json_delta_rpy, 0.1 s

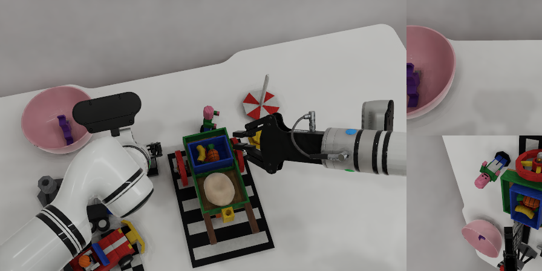R 385 -65 217, 51 73 -45, -77 16 -62, 14. L 475 102 84, 52 -5 -85, -4 -100 3, 46. Camera 111 68 804, 45 -11 -89, -25 -97 0

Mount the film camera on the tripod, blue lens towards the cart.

{"right": {"grip": 0.22}, "left": {"position": {"x": -6.7, "y": 0.1, "z": 11.0}, "rotation": {"roll": 0.0, "pitch": 0.1, "yaw": -0.1}, "grip": 0.87}}
